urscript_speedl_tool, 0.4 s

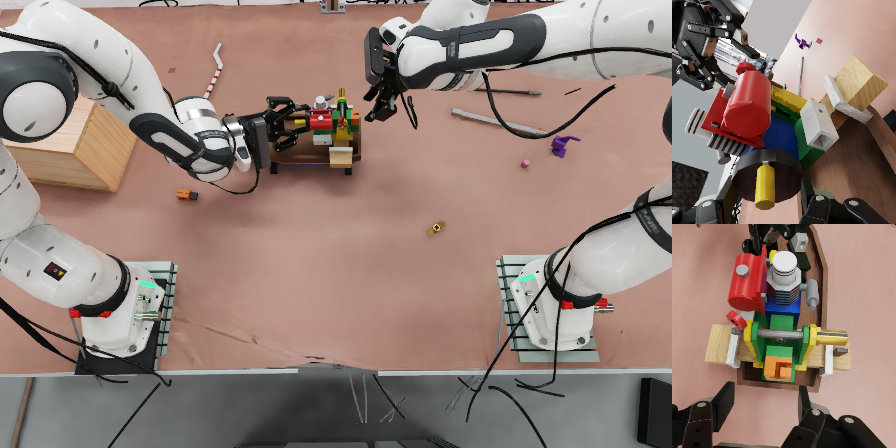R 79 813 630, -45 89 1, -1 -1 100, 58. L -78 867 640, 89 22 41, 2 86 -50, 56. Camera 1027, 0 93 37, 100 0 0

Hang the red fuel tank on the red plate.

speedl(in_tool([0.001, 0.000, 0.000, 0.00, 0.00, 0.00]), a=5) # right
rq_move(88) # right
speedl(in_tool([0.000, 0.000, 0.000, 0.00, 0.00, 0.00]), a=5) # left
rq_move(208) # left
